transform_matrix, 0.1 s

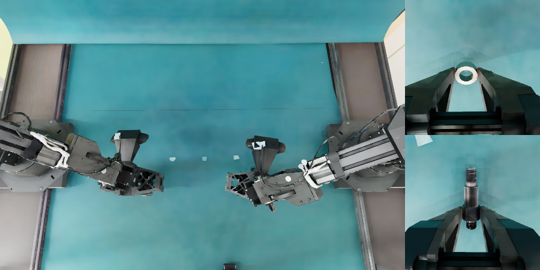R -84 -142 33, 15 -6 -99, -16 -99 3, 19. L -90 158 36, -4 -15 -99, -2 -99 16, 24. Camera -161 5 808, 27 -1 -96, 0 -100 1
right matrix: 0.975 -0.159 0.155 -0.084 -0.152 -0.987 -0.058 -0.142 0.162 0.033 -0.986 0.033; gripper: 0.019
left matrix: 0.999 -0.017 -0.042 -0.090 -0.024 -0.988 -0.154 0.158 -0.039 0.155 -0.987 0.036; gripper: 0.024

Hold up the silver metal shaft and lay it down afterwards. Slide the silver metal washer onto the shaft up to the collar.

right matrix: 0.986 0.137 0.095 -0.077 0.133 -0.990 0.048 -0.120 0.100 -0.035 -0.994 0.054; gripper: 0.000
left matrix: 0.996 -0.003 -0.091 -0.077 -0.043 -0.898 -0.437 0.131 -0.080 0.439 -0.895 0.059; gripper: 0.001
